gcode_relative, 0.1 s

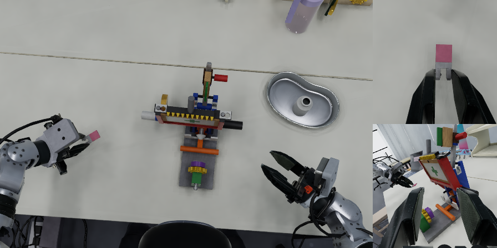R 232 -152 159, 58 81 9, 76 -50 -41, 37. L 278 239 60, 42 -56 -71, -83 -55 -6, 17. Camera 68 2 925, 29 1 -96, 5 -100 0

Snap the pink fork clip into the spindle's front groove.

T1 G91 G1 X1.2 Y13.1 Z-1.4 A0.1 B-0.9 C-0.4 S30.6
T2 G91 G1 X-4.3 Y-9.2 Z4.7 A-2.0 B-2.1 C0.6 S0.0
